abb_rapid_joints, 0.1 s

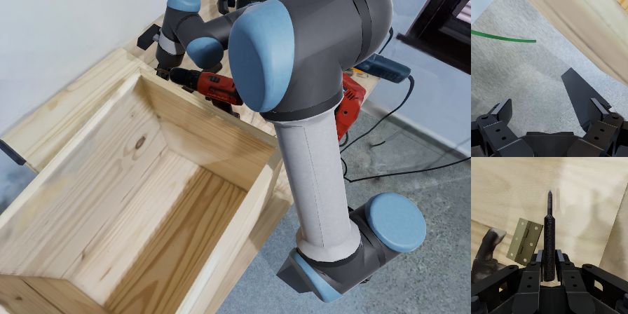R joints -202 -54 93 -133 -66 321, 709 -347 54, 21 35 -91, 32 -91 -27, 14. L joints -204 -116 115 -88 -90 19, 330 305 312, -2 1 -100, -67 -74 1, 85. Camera 163 1 799, 26 -35 -90, -80 -60 1
T_ROB_R: MoveAbsJ [-202.4,-54.1,92.8,-132.8,-66.2,321.4], vmax, fine, tool0;
T_ROB_R: g_MoveTo 13.9;
T_ROB_L: MoveAbsJ [-203.9,-115.9,115.4,-88.4,-90.1,18.5], vmax, fine, tool0;
T_ROB_L: g_MoveTo 85.0;

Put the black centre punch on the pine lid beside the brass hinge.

T_ROB_R: MoveAbsJ [-202.3,-53.9,92.9,-132.7,-66.3,321.4], vmax, fine, tool0;
T_ROB_R: g_MoveTo 0.1;
